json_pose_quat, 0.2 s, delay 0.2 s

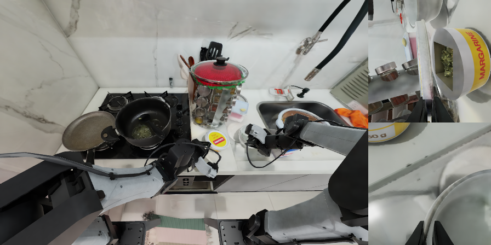R 323 -316 39, 38 42 -82, 86 -48 15, 9. L 286 -109 97, 58 -73 -34, -20 28 -94, 7. Camera 59 -3 554, 60 -2 -80, -1 -100 1
{"right": {"position": [0.323, -0.316, 0.039], "rotation": [0.084, -0.813, -0.501, -0.286], "gripper": 0.009}, "left": {"position": [0.286, -0.109, 0.097], "rotation": [0.194, -0.263, 0.777, -0.539], "gripper": 0.007}}

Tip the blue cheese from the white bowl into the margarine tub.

{"right": {"position": [0.330, -0.311, 0.039], "rotation": [0.092, -0.802, -0.497, -0.319], "gripper": 0.000}, "left": {"position": [0.295, -0.110, 0.101], "rotation": [0.201, -0.278, 0.767, -0.542], "gripper": 0.000}}
